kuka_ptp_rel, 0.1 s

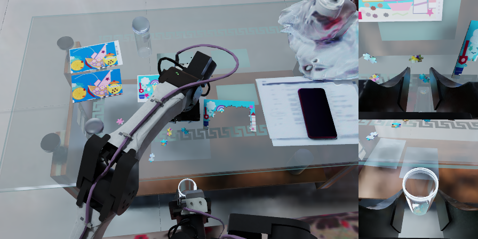R joints 75 131 41 67 71 21, 249 16 -38, 99 4 -13, 4 -100 2, 51. L joints -35 142 130 -60 -15 -30, 446 18 24, 40 4 -92, -3 -100 -5, 35. Camera 12 49 794, 49 -3 -87, -7 -100 -1

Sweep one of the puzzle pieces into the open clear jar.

R: GRIP(39.5)
L: PTP_REL {A1 0.00, A2 0.01, A3 -0.17, A4 0.08, A5 0.08, A6 0.00}
L: GRIP(35.1)
